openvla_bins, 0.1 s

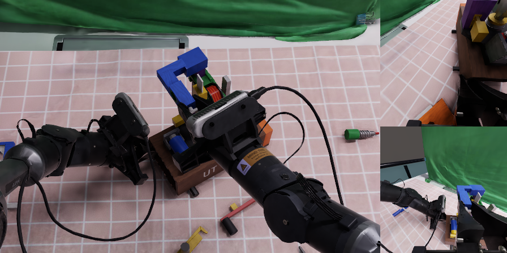R 2 -27 714, -56 -55 62, 82 -50 29, 21. L -77 41 928, 61 2 79, 52 74 -42, 7. Camera 861, 0 -49 -87

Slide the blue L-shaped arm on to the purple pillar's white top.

129 128 128 128 128 128 40 128 128 128 128 128 128 0
